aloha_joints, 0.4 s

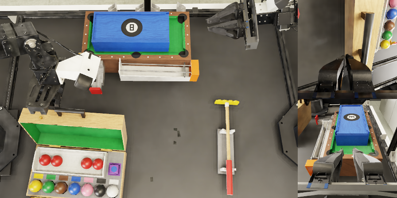R joints -66 -2 44 -84 -62 49, 252 -159 199, 2 98 -21, 100 -2 0, 16. L joints 25 -11 31 -17 82 35, 57 222 153, -34 2 -94, -94 7 34, 0. Camera -144 -2 782, 33 0 -95, -1 -100 -1
[0.441, -0.199, 0.538, -0.289, 1.423, 0.604, 0.00, -1.147, -0.040, 0.774, -1.461, -1.085, 0.852, 0.26]

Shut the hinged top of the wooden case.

[0.085, -0.343, 0.594, -0.221, 1.378, 0.237, 0.00, -1.147, -0.040, 0.774, -1.461, -1.085, 0.852, 0.27]
